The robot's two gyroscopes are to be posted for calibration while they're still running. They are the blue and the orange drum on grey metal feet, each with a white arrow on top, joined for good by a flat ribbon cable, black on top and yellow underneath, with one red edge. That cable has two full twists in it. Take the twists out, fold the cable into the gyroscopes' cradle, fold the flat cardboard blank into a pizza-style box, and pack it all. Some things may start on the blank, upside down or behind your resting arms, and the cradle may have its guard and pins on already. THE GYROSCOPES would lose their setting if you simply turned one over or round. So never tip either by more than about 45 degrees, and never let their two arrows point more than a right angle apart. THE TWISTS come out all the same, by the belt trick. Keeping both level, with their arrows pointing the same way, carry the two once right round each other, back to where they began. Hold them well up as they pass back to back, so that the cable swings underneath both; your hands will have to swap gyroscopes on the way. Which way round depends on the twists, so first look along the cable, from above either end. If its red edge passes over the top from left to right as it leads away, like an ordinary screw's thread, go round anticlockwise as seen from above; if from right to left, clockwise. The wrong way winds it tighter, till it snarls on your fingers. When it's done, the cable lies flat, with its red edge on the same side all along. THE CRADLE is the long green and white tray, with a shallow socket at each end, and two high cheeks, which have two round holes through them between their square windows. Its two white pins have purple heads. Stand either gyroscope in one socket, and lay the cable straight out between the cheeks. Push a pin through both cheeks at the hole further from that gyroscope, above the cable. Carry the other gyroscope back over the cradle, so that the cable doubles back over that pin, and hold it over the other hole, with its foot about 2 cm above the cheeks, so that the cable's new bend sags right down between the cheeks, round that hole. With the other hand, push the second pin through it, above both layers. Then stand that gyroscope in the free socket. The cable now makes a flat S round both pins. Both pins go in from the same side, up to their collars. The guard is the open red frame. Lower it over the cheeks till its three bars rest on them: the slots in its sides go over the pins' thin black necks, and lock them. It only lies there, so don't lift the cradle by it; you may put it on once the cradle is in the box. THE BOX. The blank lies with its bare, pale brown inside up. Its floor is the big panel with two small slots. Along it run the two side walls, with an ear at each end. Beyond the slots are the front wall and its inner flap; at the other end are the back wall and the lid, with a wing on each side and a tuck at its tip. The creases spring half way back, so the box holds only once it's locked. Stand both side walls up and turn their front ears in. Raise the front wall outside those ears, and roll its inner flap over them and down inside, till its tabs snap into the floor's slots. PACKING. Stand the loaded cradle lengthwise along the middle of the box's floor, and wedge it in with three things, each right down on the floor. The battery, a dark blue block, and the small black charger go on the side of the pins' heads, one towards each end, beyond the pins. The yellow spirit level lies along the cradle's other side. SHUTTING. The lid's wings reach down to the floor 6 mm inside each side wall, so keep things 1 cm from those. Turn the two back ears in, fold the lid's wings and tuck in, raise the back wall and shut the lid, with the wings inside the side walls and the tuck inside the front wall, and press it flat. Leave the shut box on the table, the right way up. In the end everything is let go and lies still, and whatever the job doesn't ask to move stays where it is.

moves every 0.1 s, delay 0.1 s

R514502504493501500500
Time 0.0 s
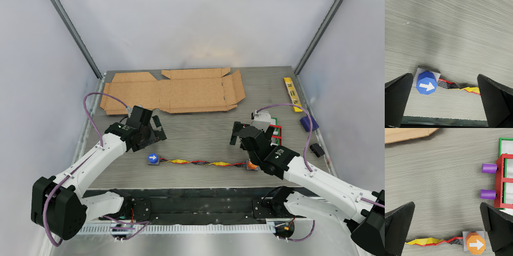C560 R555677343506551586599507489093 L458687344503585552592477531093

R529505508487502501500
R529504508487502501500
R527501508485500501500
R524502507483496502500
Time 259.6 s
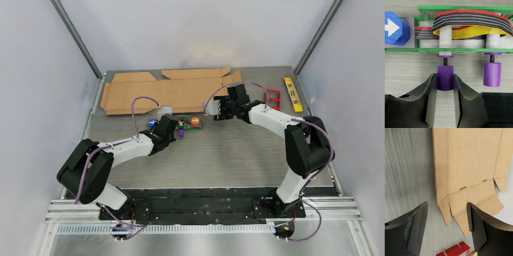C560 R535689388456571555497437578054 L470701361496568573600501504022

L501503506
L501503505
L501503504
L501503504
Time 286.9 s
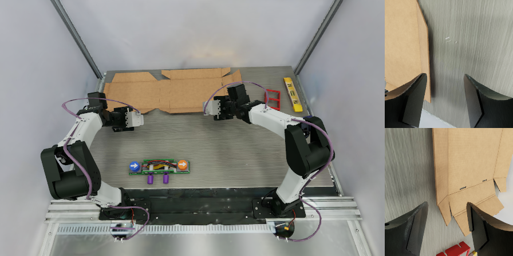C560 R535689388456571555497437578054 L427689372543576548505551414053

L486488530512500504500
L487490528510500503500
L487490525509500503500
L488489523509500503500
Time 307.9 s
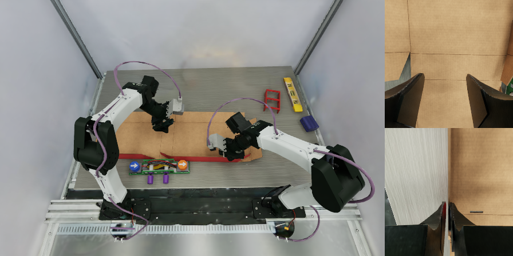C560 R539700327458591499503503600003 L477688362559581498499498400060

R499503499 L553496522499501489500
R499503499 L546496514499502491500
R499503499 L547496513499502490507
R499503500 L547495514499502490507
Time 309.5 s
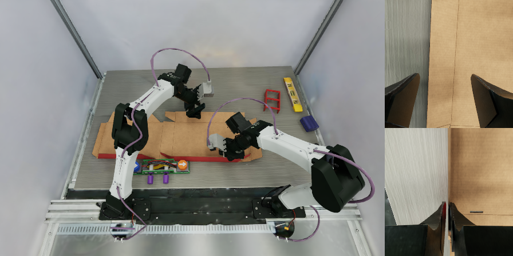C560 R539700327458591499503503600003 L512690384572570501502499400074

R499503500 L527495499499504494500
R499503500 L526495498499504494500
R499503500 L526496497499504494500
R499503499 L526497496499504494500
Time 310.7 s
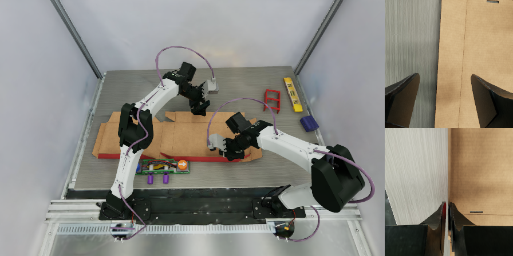C560 R539700327458591499503503600003 L517689387574568502502500400074

R499503499 L515498490498505496500
R499503499 L515499490498505496500
R499503499 L515499490498505496500
R499503499 L515499490498505496500
R499503499 L515499490498504496500
R499503500 L515499490498504496500
R499503499 L513499491498504497500
R499503499 L512500493499504497500
R499503499 L510500494499503497500
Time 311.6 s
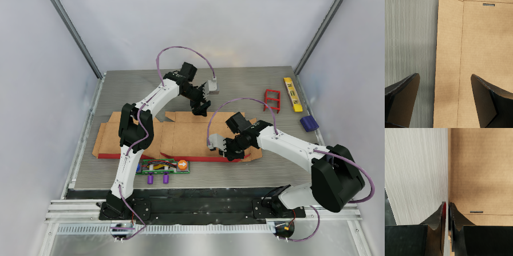C560 R539700327458591499503503600003 L518689386575567500501499400074

R499503499 L510500494499503498500
R499503499 L510500494499503498500
R499503499 L510500494499503498500
R499503499 L510500494499503498500
R499503499 L510500494499503498500
R499503499 L509500495499503498500
R499503499 L506498497
R499503499 L502497500
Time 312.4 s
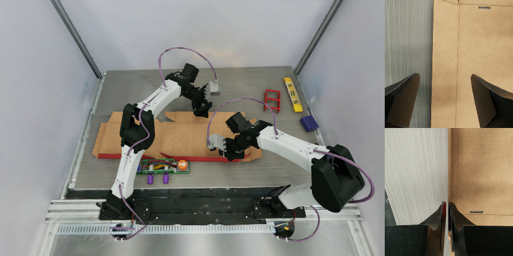C560 R539700327458591499503503600003 L521690384575566498499498400074

R499503499 L500497501
R499503499 L499497501
R499503499 L499498500
R499503499
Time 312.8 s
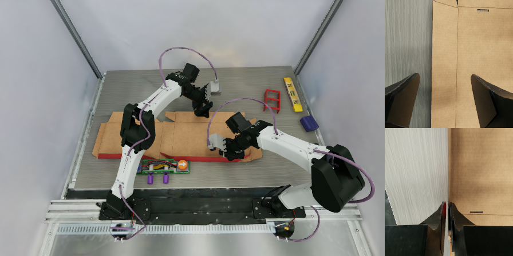C560 R539700327458591499503503600003 L521689384576565498498498400074

R499503500
R499503499 L499510501
R499503499 L499521501
R499503499 L499529502
R499503499 L498535501
R499503499 L498532502
R499503500 L498522503
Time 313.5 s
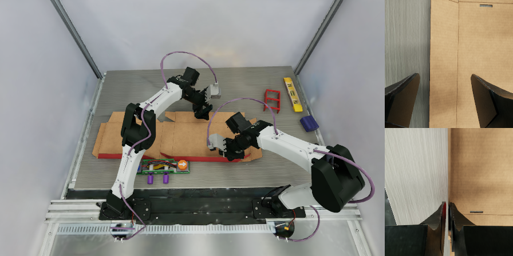C560 R539700327458591499503503600003 L521696384575566497498497400074

R499503499 L498517503
R499503499 L498515503
R499503499 L497517502
R499503500 L496518501
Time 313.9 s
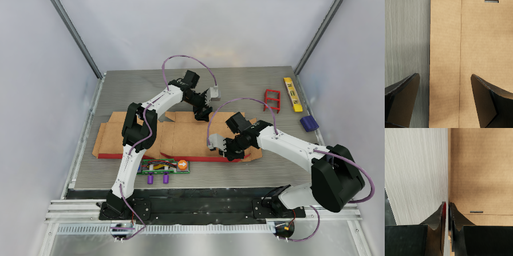C560 R539700327458591499503503600003 L522699385576565498498498400074

R499503499 L496519501
R499503499 L496519501
R499503499 L496517501
R499503499 L496514500
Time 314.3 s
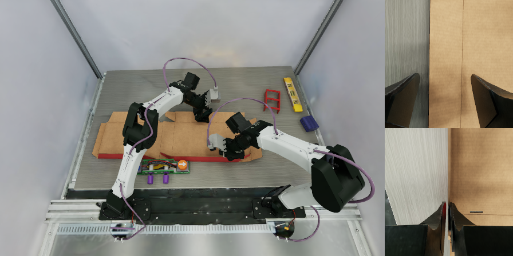C560 R539700327458591499503503600003 L522702385576565498498498400074

R499503499 L495511500
R499503499 L495509500
R499503500 L495509500
R499503500 L495509499
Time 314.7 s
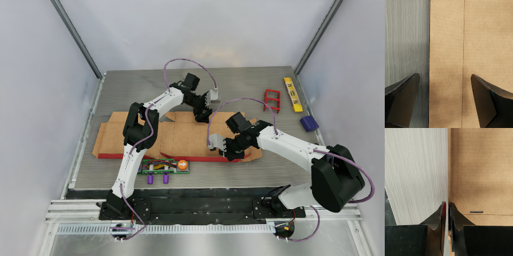C560 R539700327458591499503503600003 L522703385576565498498499400074

R499503499 L495509499
R499503499 L495509499
R499503499 L495509499
R499503499 L495509499
R499503500 L495509499
R499503500 L495508499
R499503499 L497505500
R499503499 L498501501
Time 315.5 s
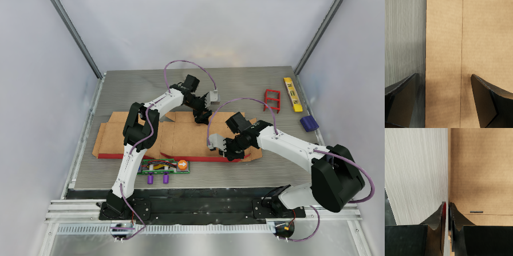C560 R539700327458591499503503600003 L522705384576565497498497400074

R499503499
R499503500 L499498497501500500482
R499503500 L499495493501500500482
R499503499 L499491491501500500472
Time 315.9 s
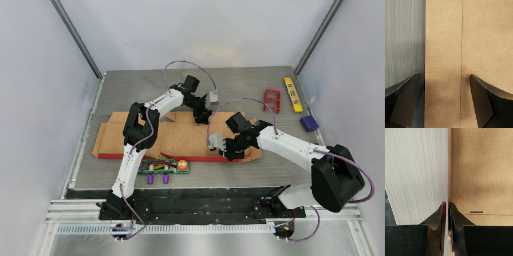C560 R539700327458591498503503600003 L521707384575566496498497400057

R499503499 L499482493501499499484
R499503499 L498479490500499500475
R500503500 L498479485499500501484
R500503500 L498480482498500502475
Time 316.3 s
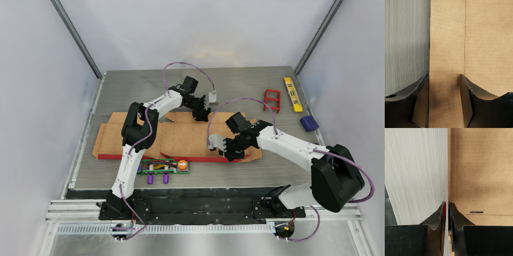C560 R539700326458591498503504600002 L521704385577563499499501400030

R500503500 L498486480497500503484
R499503500 L498488478497500503474
R499503500 L498493478497500504481
R500503500 L499497482498500504487
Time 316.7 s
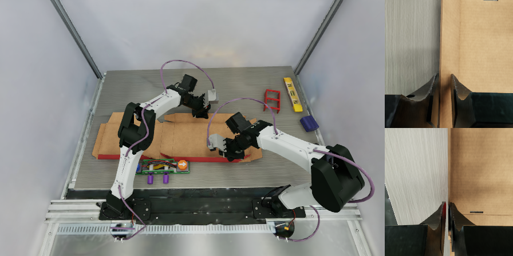C560 R539700327459591498503504600002 L521699380579561497499496400006

R499503499 L499502493502500505495
R499503499 L498502498503499505500
R499503499 L498502498503499505500
R499503499 L498502498503499505500
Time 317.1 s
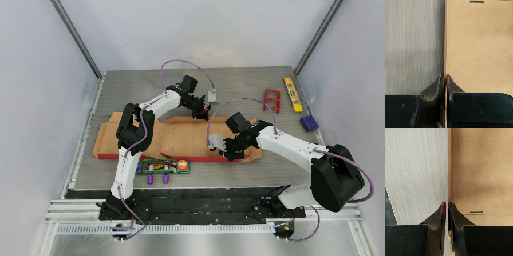C560 R539700327459591498503504600003 L521699379579562495498496400002

R499503499 L498502498503499505499
R499503499 L498502498503499505499
R499503499 L498502498503499505499
R499503499 L498502498503499505499
R499503499 L498502498503499505499
R499503499 L498502498503499505499
R499503499 L498502498503499505499
R500501500499500500529 L498502498503499505499
R500500500499500500529 L498502498503499505499
R500478501500501501524 L498502498503499505499
R498455505502502502500 L498502498503499505499
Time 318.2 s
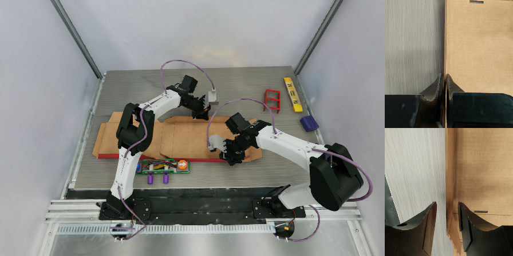C560 R541701324461592494503508600030 L521699379579562495498496400002

R498451508505509504500 L498502498503499505499
R499454511508516506500 L498502498503499505499
R505470507508523505495 L498502498503499505499
R508480506506528504495 L498502498503499505499
